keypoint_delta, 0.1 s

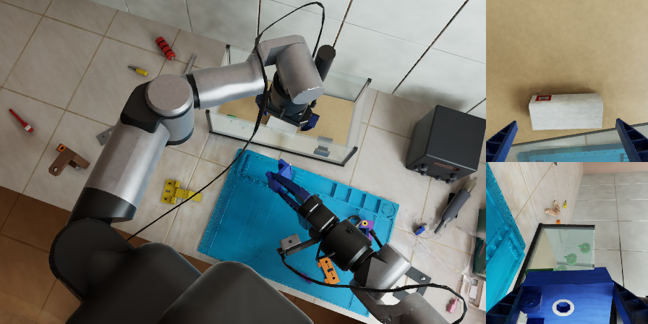R 85 931 209, -68 23 69, -15 -97 17, 78. L 104 992 387, 0 100 0, 90 0 -43, 93. Camera 1055, 0 96 27, 100 0 0

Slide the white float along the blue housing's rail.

R500500500494461507506540493 L500505500504501498495501501
